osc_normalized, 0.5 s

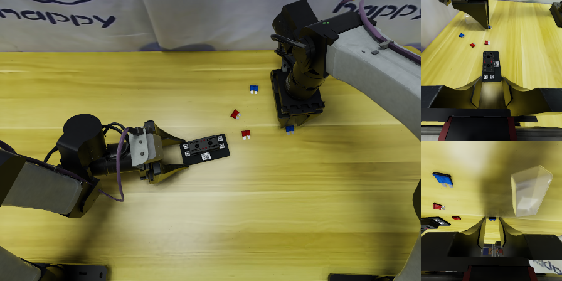R 339 -148 17, -2 1 -100, 14 -99 -1, 32. L 258 82 18, 21 -95 -24, -98 -21 0, 50. Camera 143 11 629, 23 2 -97, 3 -100 -1

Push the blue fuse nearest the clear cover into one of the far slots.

[-0.022, -0.005, -0.066, -0.005, 0.047, 0.000, 0.24, 0.001, 0.000, -0.004, 0.000, 0.000, 0.000, 0.20]
